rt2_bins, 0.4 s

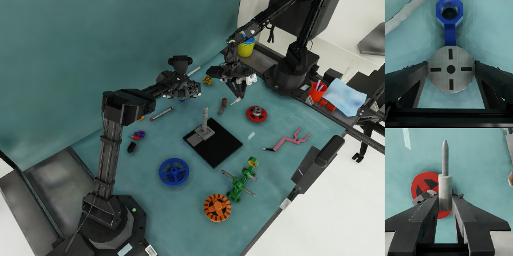R 48 -180 90, -47 14 -87, 88 -3 -47, 11. L 253 -53 35, 38 -33 -86, -66 -75 0, 48. Camera -332 450 824, 43 -42 -80, -69 -72 0

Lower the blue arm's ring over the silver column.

0 128 128 128 128 128 128 255 128 126 130 130 128 128 129
